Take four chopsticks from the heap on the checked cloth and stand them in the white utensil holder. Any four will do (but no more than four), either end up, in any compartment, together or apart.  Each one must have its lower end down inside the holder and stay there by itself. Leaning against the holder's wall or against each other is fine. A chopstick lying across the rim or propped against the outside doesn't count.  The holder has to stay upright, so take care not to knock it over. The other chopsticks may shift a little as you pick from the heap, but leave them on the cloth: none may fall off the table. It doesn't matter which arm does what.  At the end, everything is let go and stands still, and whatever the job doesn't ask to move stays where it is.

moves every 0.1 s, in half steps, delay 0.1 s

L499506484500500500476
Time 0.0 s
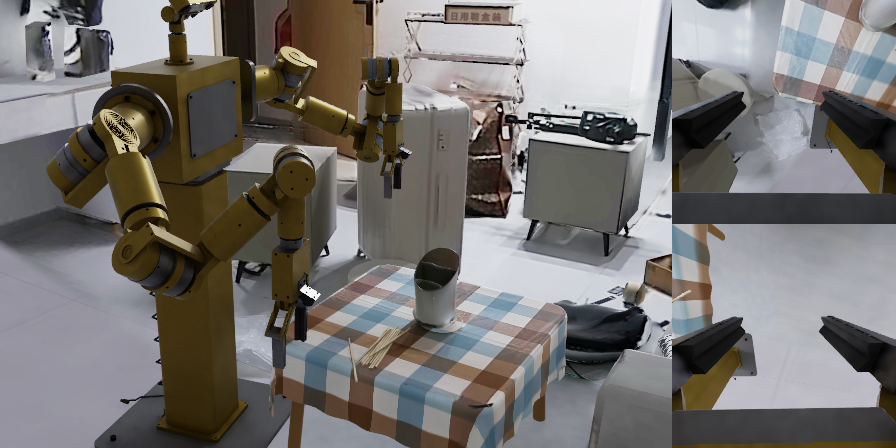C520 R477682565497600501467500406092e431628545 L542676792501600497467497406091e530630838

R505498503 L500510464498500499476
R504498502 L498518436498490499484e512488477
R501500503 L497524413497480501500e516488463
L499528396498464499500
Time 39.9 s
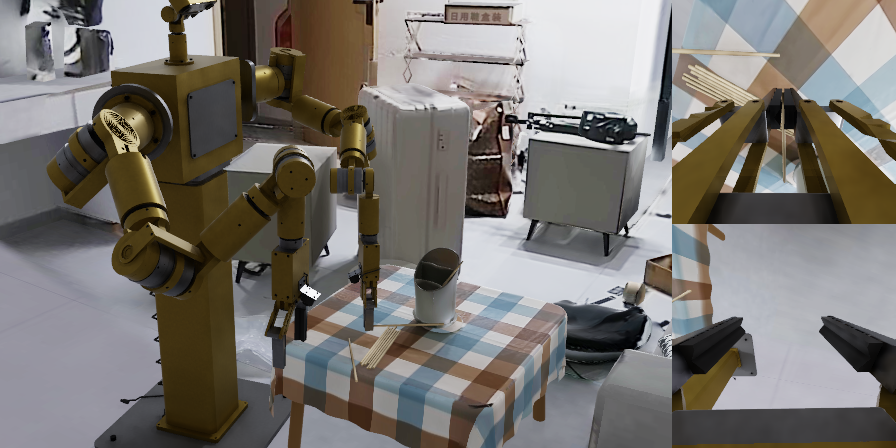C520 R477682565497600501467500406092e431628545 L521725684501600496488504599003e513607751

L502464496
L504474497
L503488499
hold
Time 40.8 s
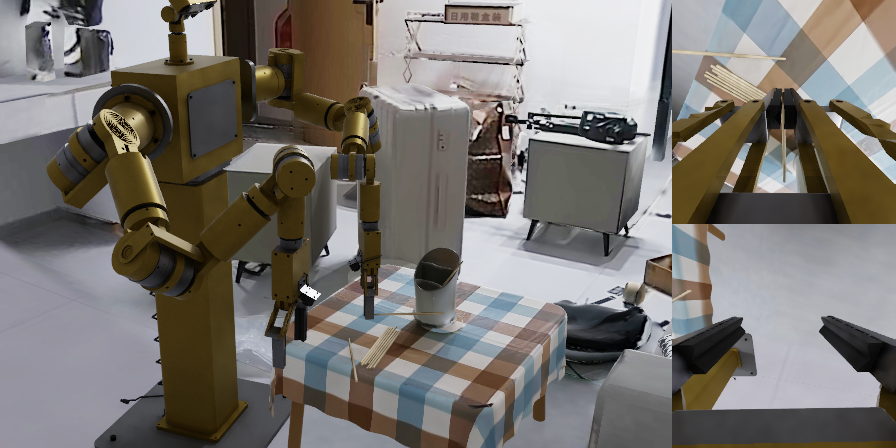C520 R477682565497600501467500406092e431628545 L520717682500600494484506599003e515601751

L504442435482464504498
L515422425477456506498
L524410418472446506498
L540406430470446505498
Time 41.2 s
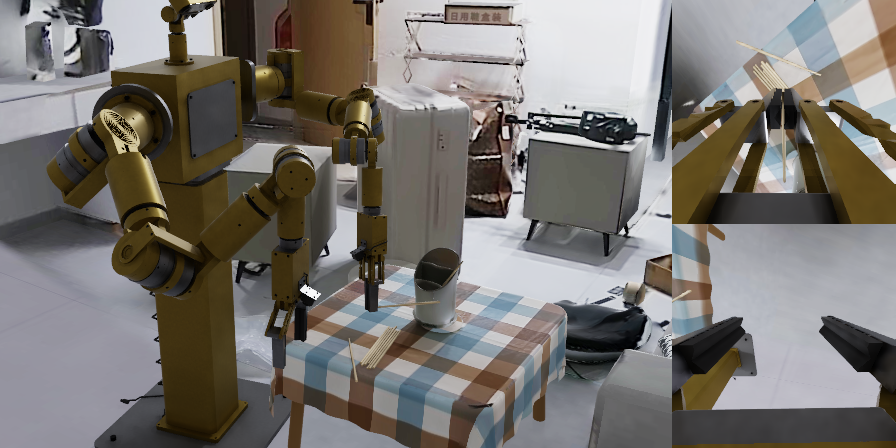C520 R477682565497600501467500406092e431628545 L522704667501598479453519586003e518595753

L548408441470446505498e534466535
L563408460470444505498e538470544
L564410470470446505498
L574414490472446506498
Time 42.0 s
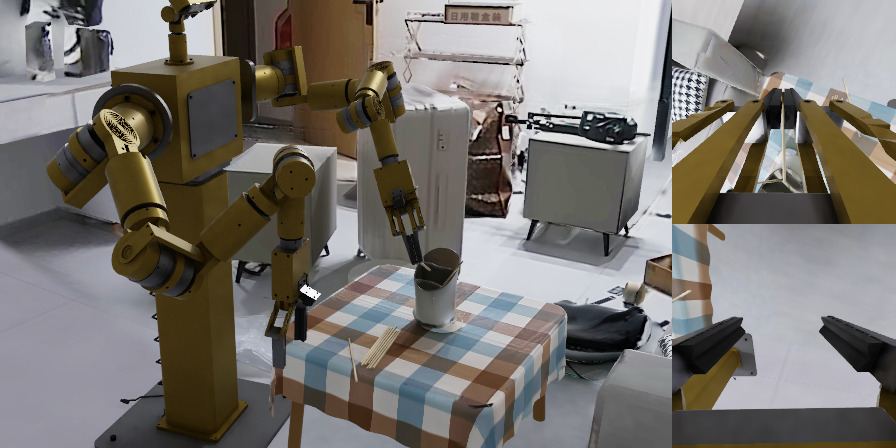C520 R477682565497600501467500406092e431628545 L549667655527581448406534504003e532581772

L588436556472444506498e532518561
L583446566471444508498
L581452575472446506498
L578460584472444506498
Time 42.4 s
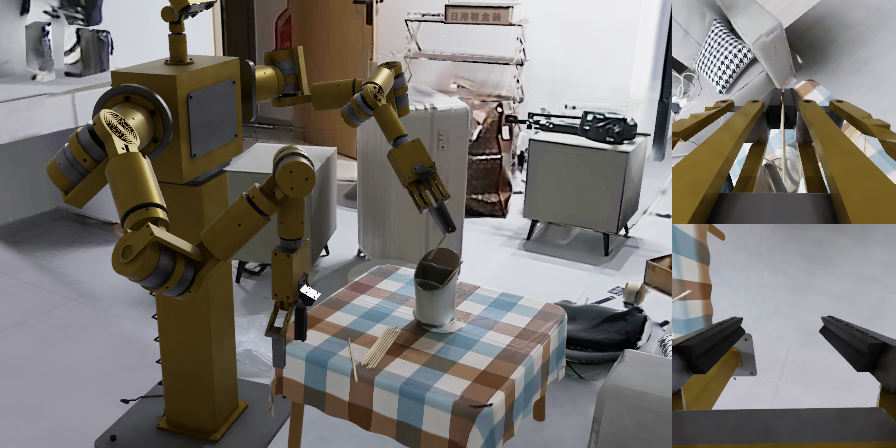C520 R477682565497600501467500406092e431628545 L568653667547571447413525457003e538583784

L574468589472444506498
L557480578477456506498
L540488563482466504498e507532526
L525496544489476504498e504528511
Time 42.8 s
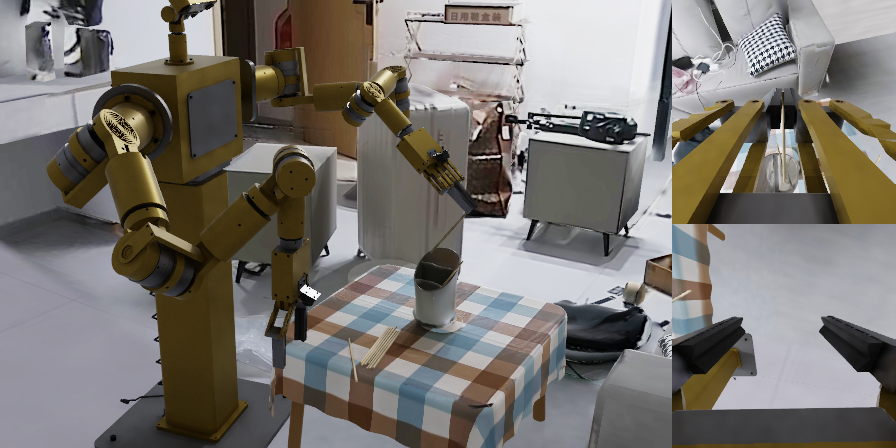C520 R477682565497600501467500406092e431628545 L583646684563563455436510424003e541587792

L510504525494486504498
L505500512497494501498
L502500501
L500500500
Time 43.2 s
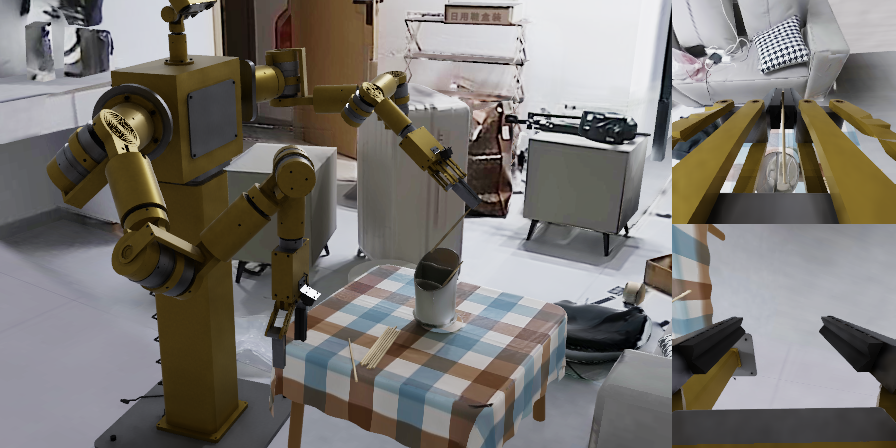C520 R477682565497600501467500406092e431628545 L585645689566562458443505418003e541591794

hold
L501504503495500493498
L506504505489502486498
L505520516487502478498
L509528522481502470498
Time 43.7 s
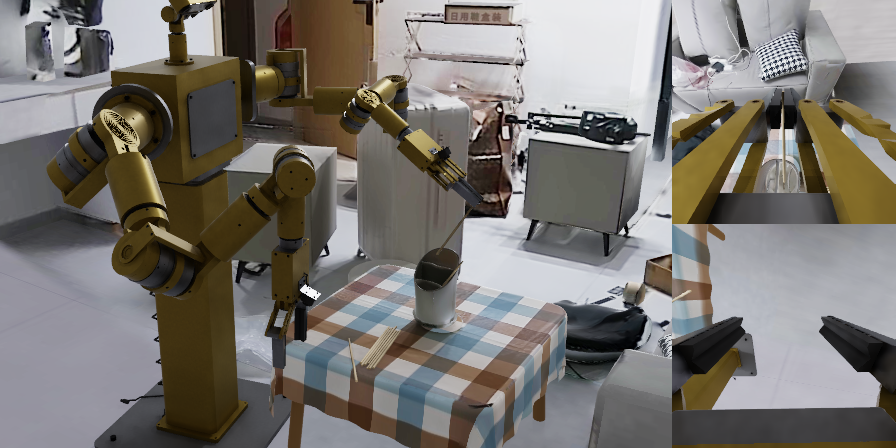C520 R477682565497600501467500406092e431628545 L587644689571553454443505418003e542596797

L488570528492502485498
L472606537e485588526
L466604532e478588525
L462610530
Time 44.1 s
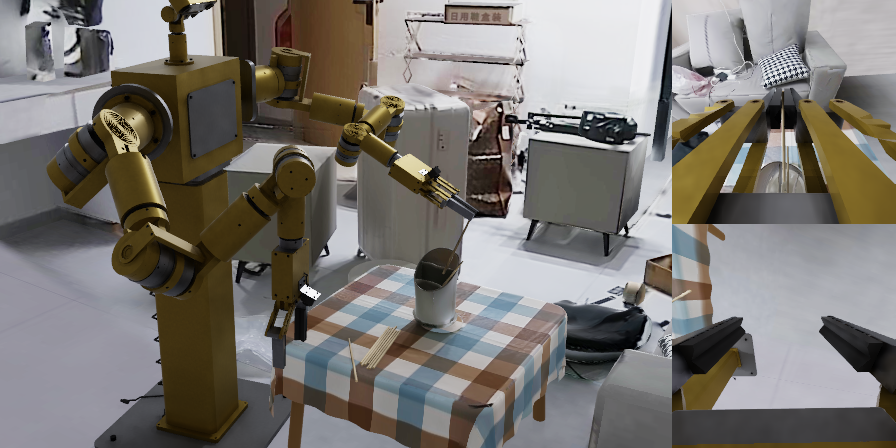C520 R477682565497600501467500406092e431628545 L584657695576542450443505418003e540612803

L469594527
L474582525
L481562520e479548519
L486548515e480542517
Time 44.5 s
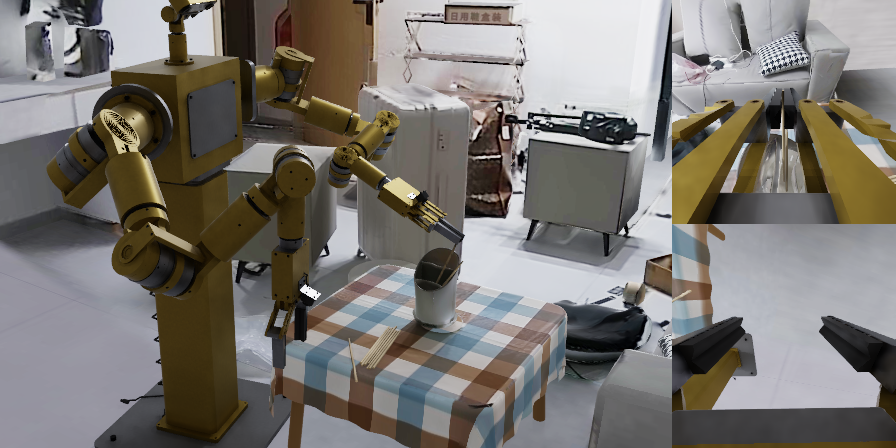C520 R477682565497600501467500406092e431628545 L578674699575543450443505418003e536624807

L488532510
L492520507
L496508503
L499504502
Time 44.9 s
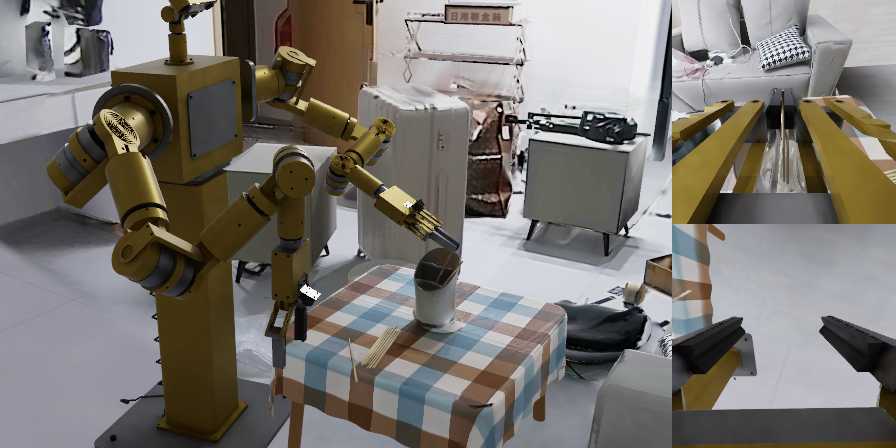C520 R477682565497600501467500406092e431628545 L576679701575543450443505418003e534629809

hold
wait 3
L497500501499498502540
L497500501498494504540
L490498502495486511532
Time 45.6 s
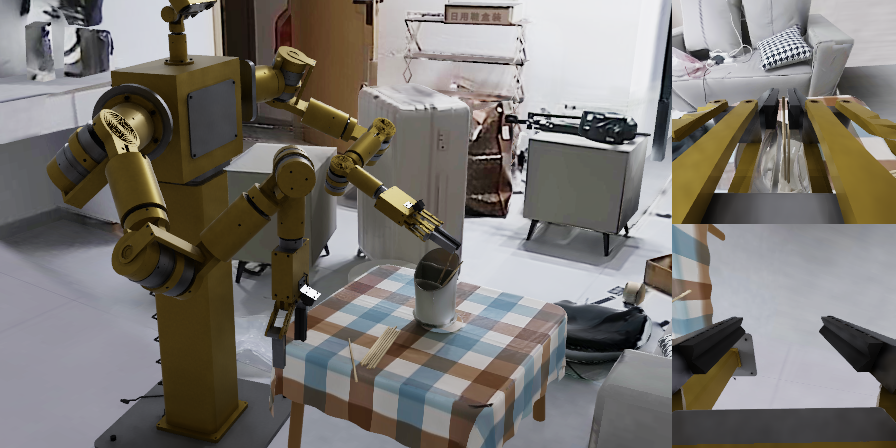C520 R477682565497600501467500406092e431628545 L577679702576543451444505417020e533630808

L483496503494480517513
L470498501493472523500
L462500499487464529500e471524420
L450506488485458535500e458526405
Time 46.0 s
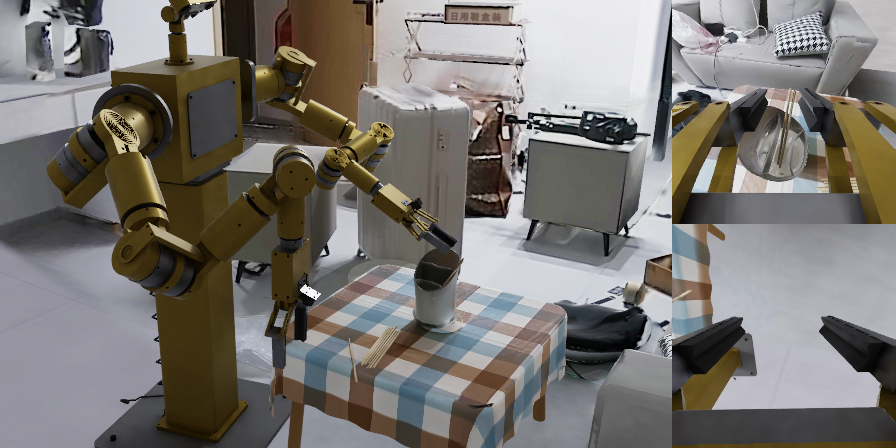C520 R477682565497600501467500406092e431628545 L574680705577552465462494408042e531631798

L441520488485454539500
L437526482486454538500
L435530478486452538500
L435538478486452540500
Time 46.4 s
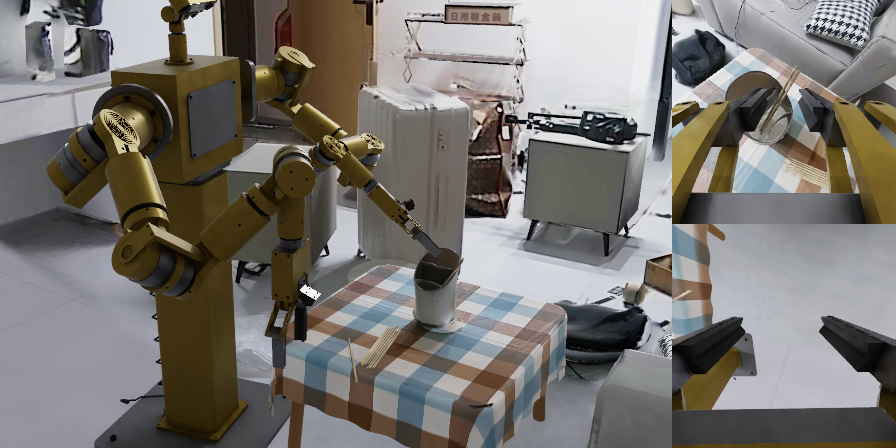C520 R477682565497600501467500406092e431628545 L564685705570570486502478402042e522634779

L436542477486452540500
L441548479487452538500
L441552479486452538500
L445558481486452538500
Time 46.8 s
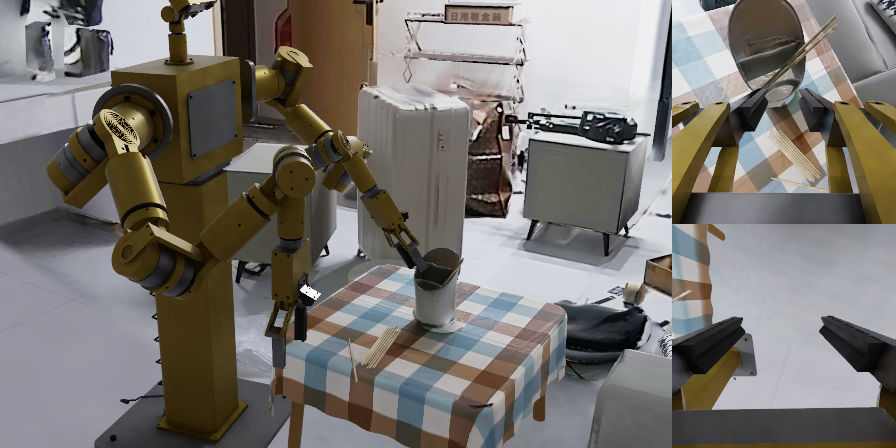C520 R477682565497600501467500406092e431628545 L552695701549587500545475414042e513633765

L451562482487452538500
L460566486487452538500
L466568487486450540500e506482492
L479562494489456535500e513482497
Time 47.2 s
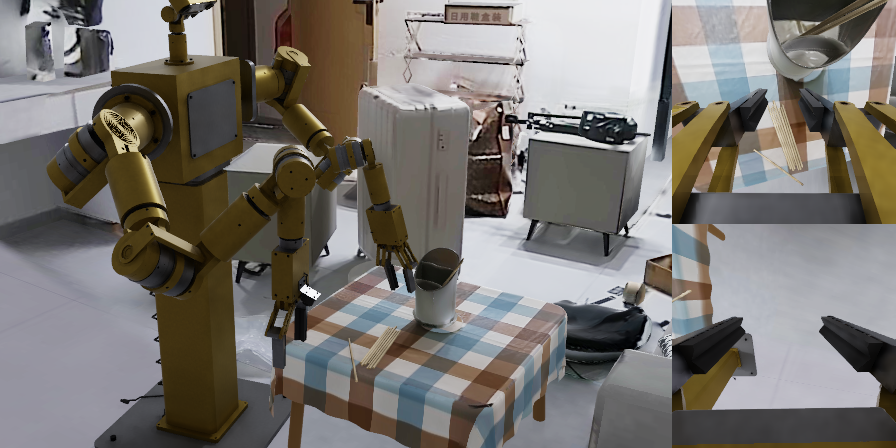C520 R477682565497600501467500406092e431628545 L542709698521598503579485440042e510631759

L492550498491462527500
L495548502495476518500
L496546503498490508500
L497534501
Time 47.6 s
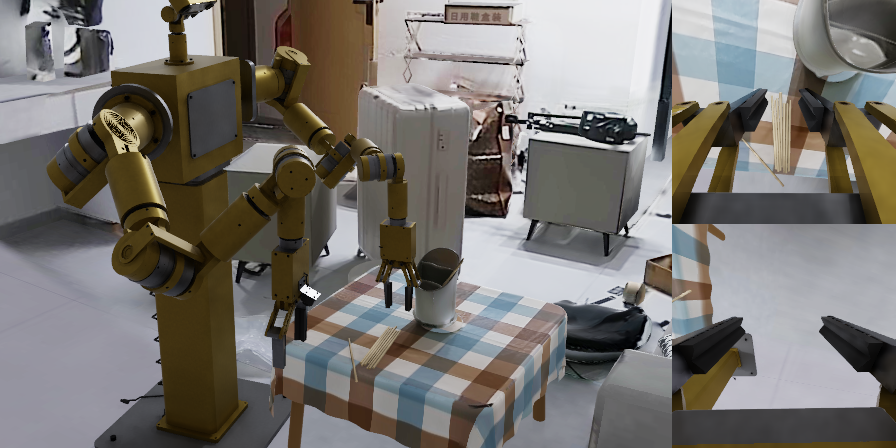C520 R477682565497600501467500406092e431628545 L541721697504600500592496461042e511629759

L495524502
L495512502
L495502502e505494503
L496500500e506492501
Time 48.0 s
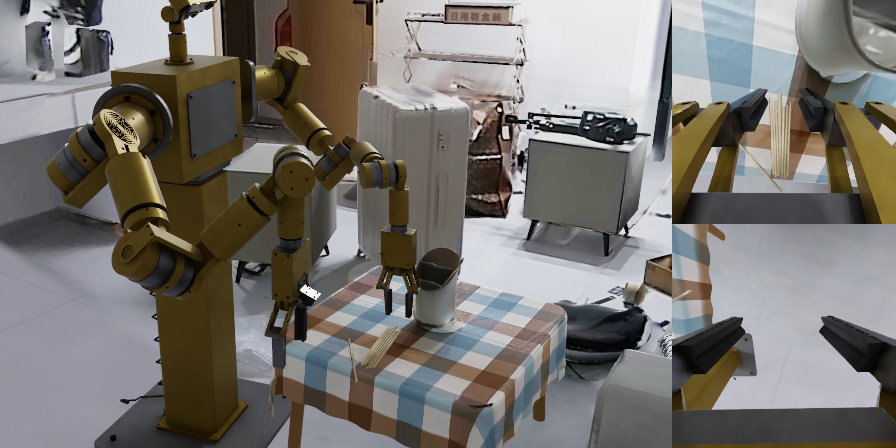C520 R477682565497600501467500406092e431628545 L540725696502600499592497462042e510630759

hold
hold
hold
hold
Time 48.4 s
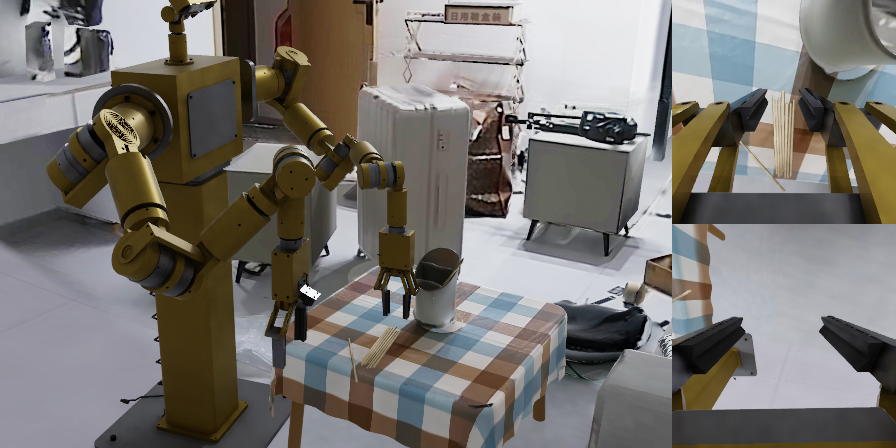C520 R477682565497600501467500406092e431628545 L539725696502600499592498461042e510630759

hold
L503506508499500502474
L506514519499500502474
L506518514500500500483
L502520505
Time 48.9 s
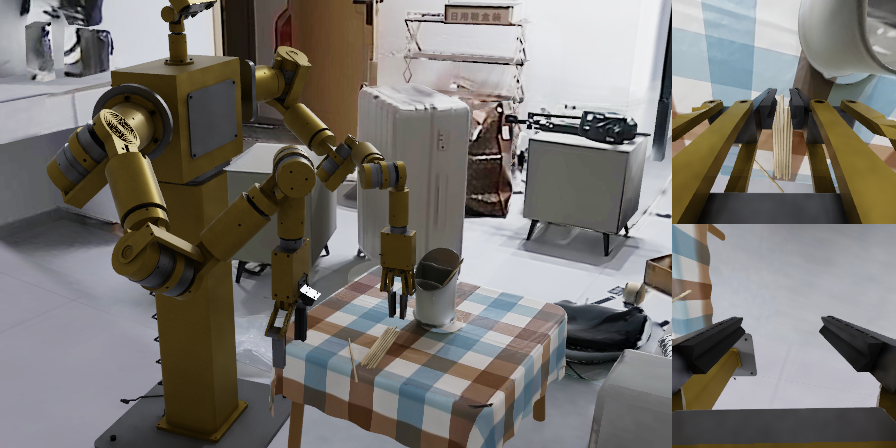C520 R477682565497600501467500406092e431628545 L540726698502600499592498462016e511631761

L499518502
L497518501
L497518501
L497518501
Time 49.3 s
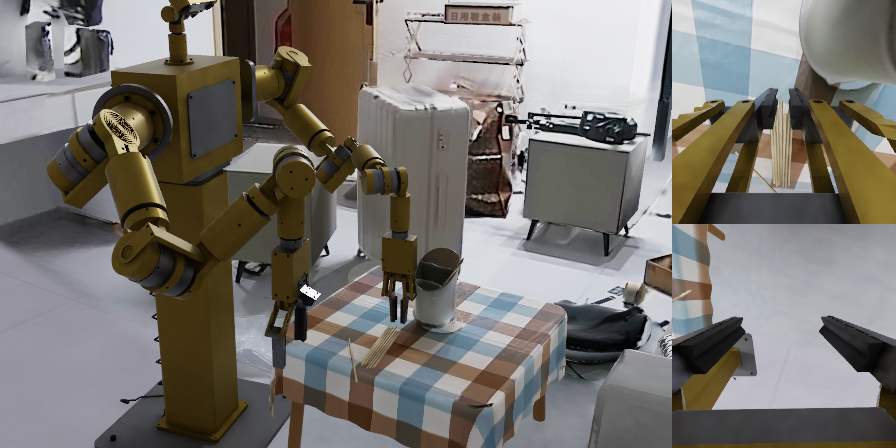C520 R477682565497600501467500406092e431628545 L541729699502600499593498462015e511632761

L497510496e501488494
L496502494e501484489
L504502500
L501506498
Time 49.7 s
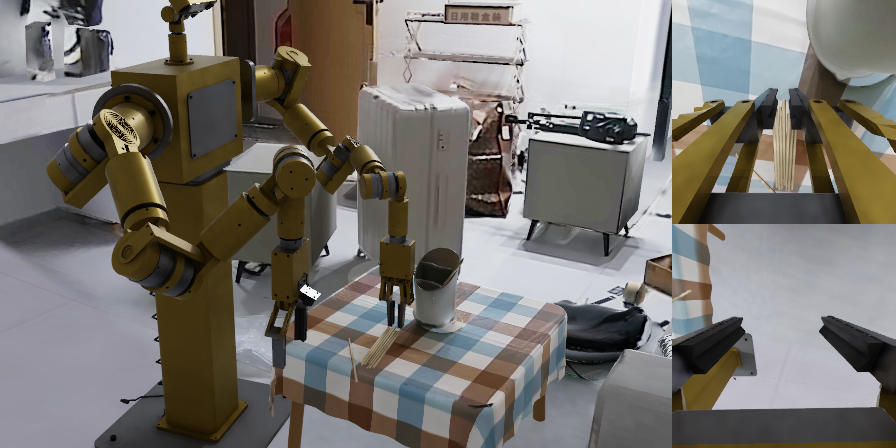C520 R477682565497600501467500406092e431628545 L540732698501600499592499462015e510631760

hold
hold
hold
hold
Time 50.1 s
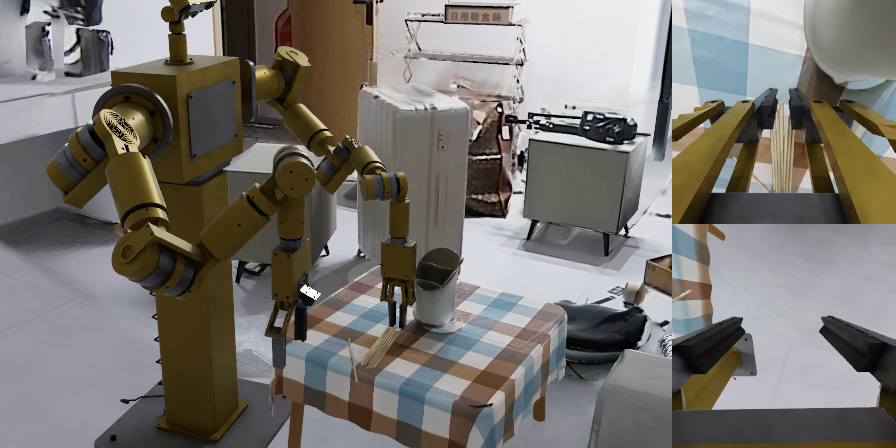C520 R477682565497600501467500406092e431628545 L540733698501600499593498462015e510631759

L496500496
L496500491
L496500494
L497502496
hold
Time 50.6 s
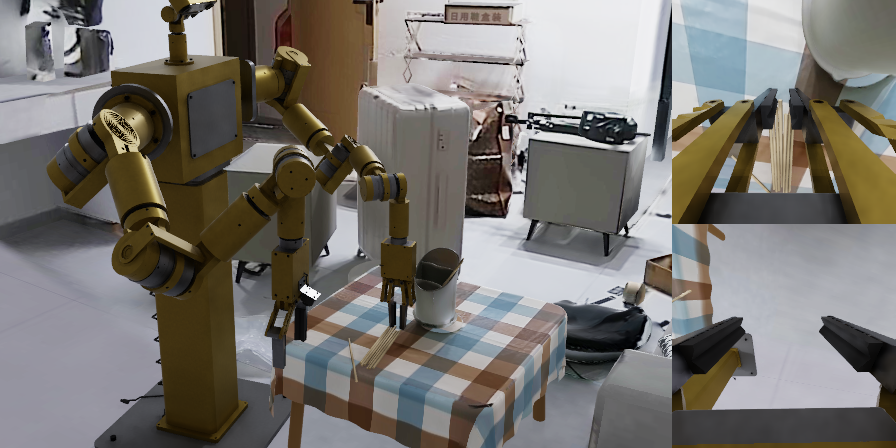C520 R477682565497600501467500406092e431628545 L540733697502600499592498462015e509630758

hold
hold
hold
L497500501
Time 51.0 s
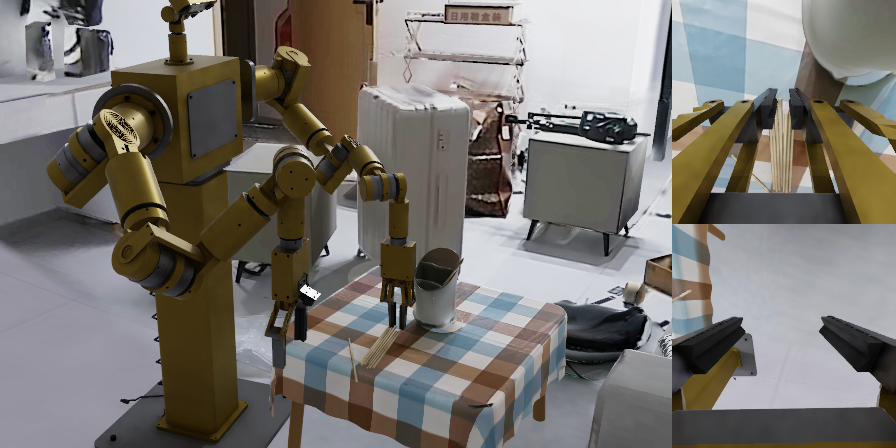C520 R477682565497600501467500406092e431628545 L540733697502600499592498462015e509630758

L496500503
L497502501500500500485
L497502501500500500485
L499500502500500500494
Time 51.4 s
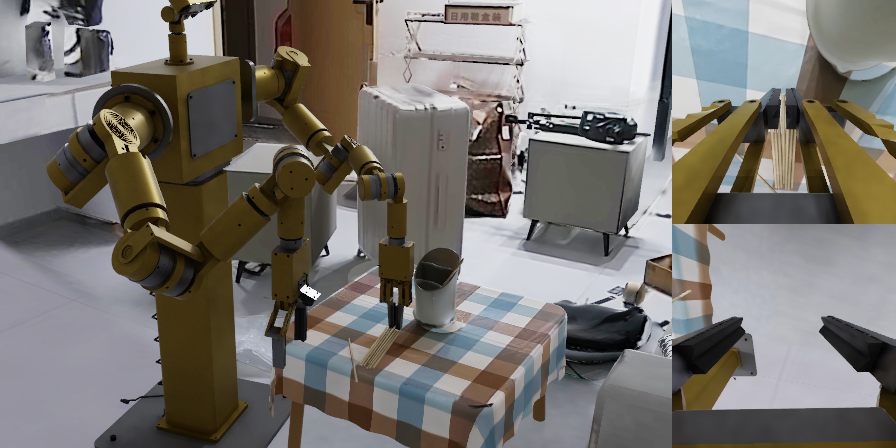C520 R477682565497600501467500406092e431628545 L539733696502600498592498461006e509630758

hold
hold
hold
L500492500
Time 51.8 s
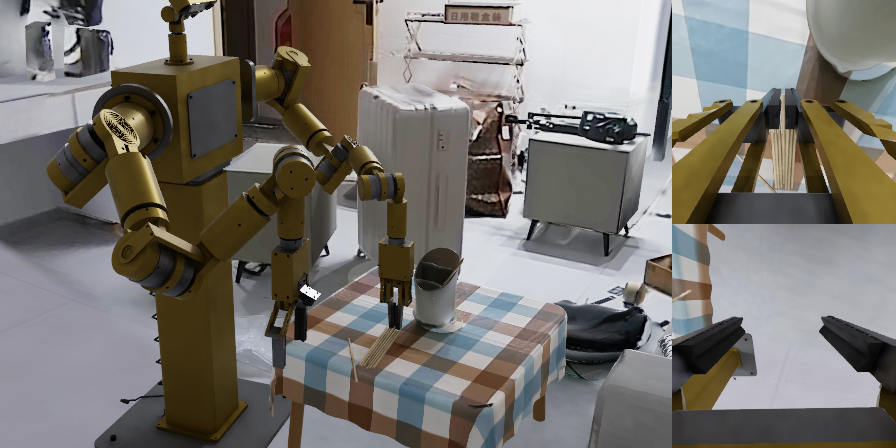C520 R477682565497600501467500406092e431628545 L539733696502600498592498461005e509630759

L500484500
L499468497
L500456496
L502454492
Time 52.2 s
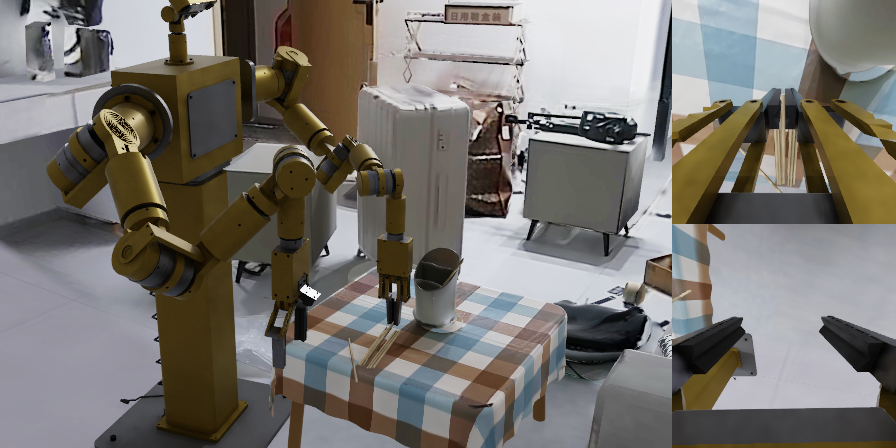C520 R477682565497600501467500406092e431628545 L538729697501600500592499461005e510630759

L503454495e520474501
L502464496e517478502
L505474498
L504488497
